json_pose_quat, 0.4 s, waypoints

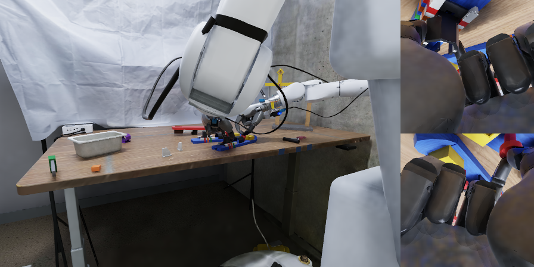R 438 -17 41, -9 24 -97, -92 -40 -1, 0, tips -60 -161 213, -61 -166 213, -31 -144 124, -10 -148 122, 4 -150 111. L 405 79 37, 5 -41 -91, 100 9 1, 34, tips -52 140 226, -51 185 228, -23 143 133, -3 147 129, 11 154 117. Camera -321 512 228, 90 -39 -20, -40 -92 0
{"right": {"position": [0.438, -0.017, 0.041], "rotation": [0.076, -0.830, 0.543, 0.105], "gripper": 0.000, "thumb": [-0.060, -0.161, 0.213], "index": [-0.061, -0.166, 0.213], "middle": [-0.031, -0.144, 0.124], "ring": [-0.010, -0.148, 0.122], "little": [0.004, -0.150, 0.111]}, "left": {"position": [0.405, 0.079, 0.037], "rotation": [0.163, 0.659, 0.721, -0.139], "gripper": 0.034, "thumb": [-0.052, 0.140, 0.226], "index": [-0.051, 0.185, 0.228], "middle": [-0.023, 0.143, 0.133], "ring": [-0.003, 0.147, 0.129], "little": [0.011, 0.154, 0.117]}}

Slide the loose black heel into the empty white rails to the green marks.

{"right": {"position": [0.436, -0.017, 0.039], "rotation": [0.072, -0.830, 0.543, 0.107], "thumb": [-0.060, -0.160, 0.214], "index": [-0.061, -0.165, 0.213]}, "left": {"position": [0.408, 0.069, 0.036], "rotation": [0.161, 0.658, 0.722, -0.139], "gripper": 0.000, "thumb": [-0.052, 0.140, 0.227]}}
